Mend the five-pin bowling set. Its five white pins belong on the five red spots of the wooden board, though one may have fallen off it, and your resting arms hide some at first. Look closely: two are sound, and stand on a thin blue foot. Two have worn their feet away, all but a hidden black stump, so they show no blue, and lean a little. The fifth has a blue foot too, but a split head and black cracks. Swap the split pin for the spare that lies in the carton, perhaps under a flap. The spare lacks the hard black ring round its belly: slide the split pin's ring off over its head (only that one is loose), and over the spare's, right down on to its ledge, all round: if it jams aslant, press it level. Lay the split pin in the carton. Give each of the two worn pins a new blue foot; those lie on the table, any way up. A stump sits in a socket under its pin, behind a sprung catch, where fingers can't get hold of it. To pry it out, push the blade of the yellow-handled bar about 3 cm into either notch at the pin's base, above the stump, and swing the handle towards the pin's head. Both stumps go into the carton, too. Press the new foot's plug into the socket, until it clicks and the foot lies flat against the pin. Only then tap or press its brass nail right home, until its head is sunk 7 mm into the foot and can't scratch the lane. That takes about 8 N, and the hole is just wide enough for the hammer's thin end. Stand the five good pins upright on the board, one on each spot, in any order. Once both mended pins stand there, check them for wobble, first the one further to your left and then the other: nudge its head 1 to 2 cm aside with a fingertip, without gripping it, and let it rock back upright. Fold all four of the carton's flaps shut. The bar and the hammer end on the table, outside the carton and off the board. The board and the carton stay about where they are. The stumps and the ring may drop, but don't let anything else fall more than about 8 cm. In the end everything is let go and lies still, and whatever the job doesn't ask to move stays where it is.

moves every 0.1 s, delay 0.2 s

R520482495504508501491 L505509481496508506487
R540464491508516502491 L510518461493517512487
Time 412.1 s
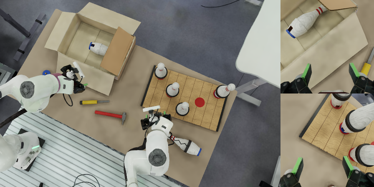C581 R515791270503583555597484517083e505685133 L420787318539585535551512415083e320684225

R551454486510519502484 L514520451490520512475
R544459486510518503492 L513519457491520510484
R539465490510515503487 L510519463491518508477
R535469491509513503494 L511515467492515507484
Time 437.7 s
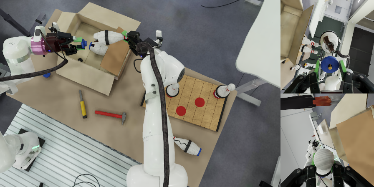C581 R475752361429528565502592462026e512716203 L430749350600500506498406534043e333687250

L519506514
L514499505
L511500504
L511502503
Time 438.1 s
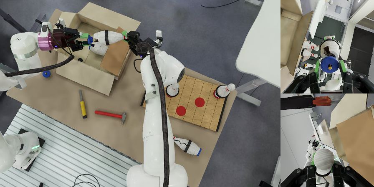C581 R475752361429528565502592462026e512716203 L437751355600500505498406534043e340689254

L511502503
L512501502
R496499499 L513501502
R494499499 L515501501
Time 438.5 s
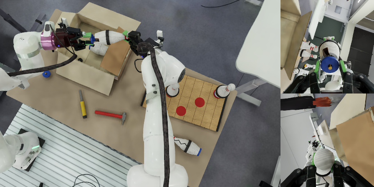C581 R477752361430528565502592462026e512716203 L439752356600500506498406534043e342690255

R492500498 L515501501
R489500498 L514501500
R487500498 L512501499
R486499497 L511501499
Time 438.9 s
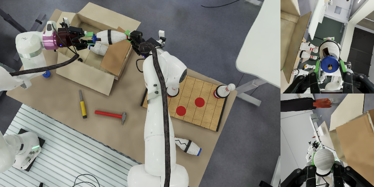C581 R479752361431529566502593462026e512716203 L441752357600500506498406534043e343690255

R486499497 L508500499
R486499497 L505500498
R486499497 L502500498
R486499497 L501500498
R488499498 L503500499
R490500498 L505501499
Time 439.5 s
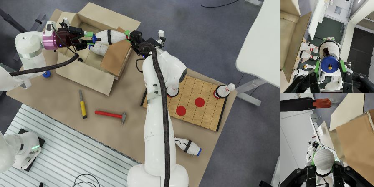C581 R478752361430529566502593462026e512716203 L440752357600500506498406534043e342690255

R491500498 L506501499
R491500498 L506501500
R491499498 L506500500
R491499498 L506500500
R491499498 L506500500
R491499498 L506500500
R491499498 L500500499
R491499498 L494500499
R491499498 L489500498
R496500499 L487500498
R503500501 L487499495
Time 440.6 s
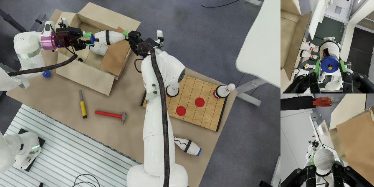C581 R474752360429528564502593462026e512716203 L438752356600501506499406534043e341689254

R502500500 L489498492
R499500500 L492498492
L493499494
L494499496
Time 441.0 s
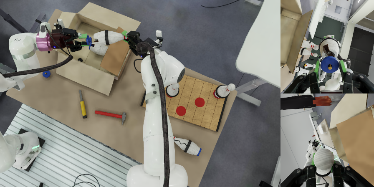C581 R475752360429528565502592462026e512716203 L433751353600500505498406534043e337688252

L494499495
L494499495
L494499495
L496499498
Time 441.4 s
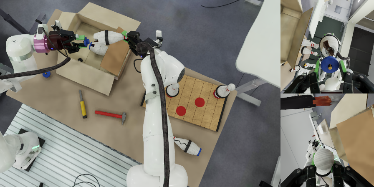C581 R475752361429528565502592462026e512716203 L431750351600500505498406534043e335687251

L499500500
hold
hold
hold
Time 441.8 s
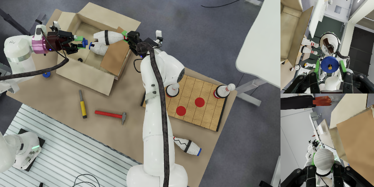C581 R475752361429528565502592462026e512716203 L430750351600500506498406534043e334687250

hold
L509505510500498501490
L517507519500497502490
L516506516
L513501507
L510498501
L513499501
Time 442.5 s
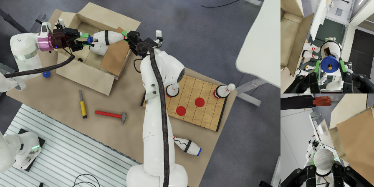C581 R475752361429528565502592462026e512716203 L436752356600502508500406534043e339689253

L513501502
L511501502
R497499499 L512500500
L513500501
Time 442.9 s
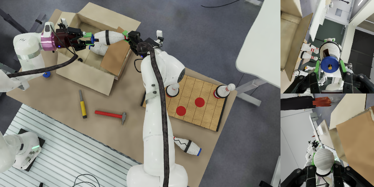C581 R476752361429529565502592462026e512716203 L440752356600502508499406534043e341689254

L512501501
R496500499 L511501500
R494500499 L509500499
R492500498 L507500498
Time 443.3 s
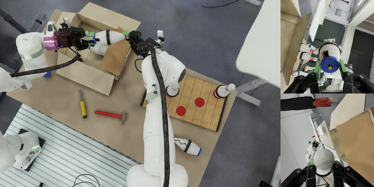C581 R477752361430529566502592462026e512716203 L443752357600502508499406534043e342690254

R492499498 L504500498
R492499498 L501500498
R492499498 L498500497
R493499498 L498500497
R495499498 L500500498
R497499499 L502500499
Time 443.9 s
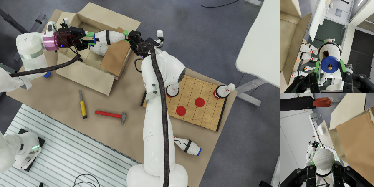C581 R476752361430529565502592462026e512717203 L442752357600502509499406534043e342690254

R497499499 L502500499
R497499499 L502500499
R497499499 L502500499
R497499499 L502500498
R497500499 L502500498
R497500499 L502500499
R497499499 L502500499500500500517
R497499499 L502500499500500500517
R497499499 L502500499500500500517
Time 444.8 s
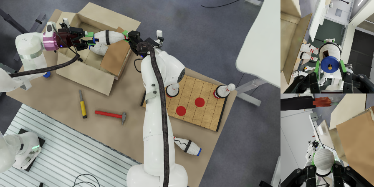C581 R476752361430529565502592462026e512717203 L442752357600502509499406534043e342689254

L501500499500500500511
R503501500
hold
hold
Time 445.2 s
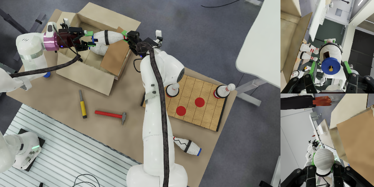C581 R475752361429528565502592462026e512717203 L442752356600502508499406534060e341689254

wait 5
L472501494
L444503488
L453509474511502509500
L488515466523503518500
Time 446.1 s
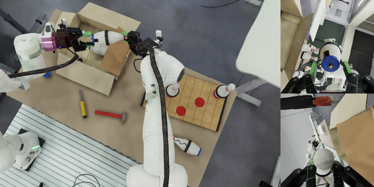C581 R475752361429528565502592462026e512717203 L431753355600502509499406534060e337688251

L520520463526504522500
L520524461525506521500
L514526461525509521494
L516523461525509522494
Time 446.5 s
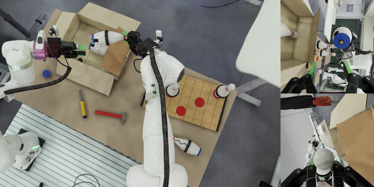C581 R475752361429528565502592462026e512716203 L432761339596527507527404497060e326685242

L518522460524511522495
L516523460523513521500
L515523462522516520500
L515523462521517521500
